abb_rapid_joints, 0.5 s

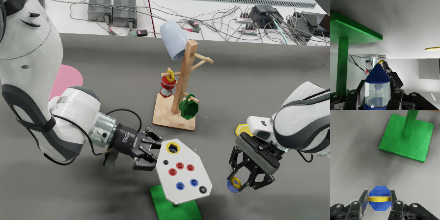R joints 79 1 -22 -156 62 153 -120, 195 -162 79, -22 36 -91, 86 51 -1, 38. L joints -23 27 -13 -136 -100 113 -17, 266 39 114, -32 -92 -24, 95 -32 -3, 40. Camera -116 197 787, 63 -19 -75, -13 -98 14
T_ROB_R: MoveAbsJ [78.6,1.3,-22.4,-155.8,61.7,153.5,-119.9], vmax, fine, tool0;
T_ROB_R: g_MoveTo 37.9;
T_ROB_L: MoveAbsJ [-23.1,27.4,-12.6,-136.0,-99.6,113.4,-17.2], vmax, fine, tool0;
T_ROB_L: g_MoveTo 40.4;

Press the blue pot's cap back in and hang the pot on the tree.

T_ROB_R: MoveAbsJ [77.3,-5.1,-24.7,-153.1,43.6,147.8,-107.5], vmax, fine, tool0;
T_ROB_R: g_MoveTo 0.0;
T_ROB_L: MoveAbsJ [-22.6,31.6,-10.7,-132.0,-98.0,112.9,-17.2], vmax, fine, tool0;
T_ROB_L: g_MoveTo 0.8;
